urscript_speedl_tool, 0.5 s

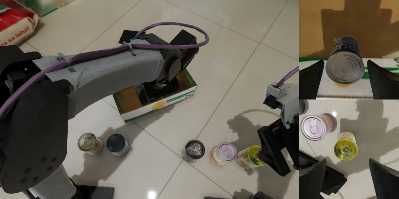R 271 430 83, -22 90 38, 87 0 50, 72. L -2 508 269, -18 91 38, 92 2 39, 72. Camera 577, -3 90 44, 100 4 0

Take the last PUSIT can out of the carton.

speedl(in_tool([0.082, 0.018, 0.039, 0.10, 0.09, -0.23]), a=5) # right
rq_move(168) # right
speedl(in_tool([-0.001, 0.000, 0.002, 0.00, 0.00, -0.01]), a=5) # left
rq_move(139) # left
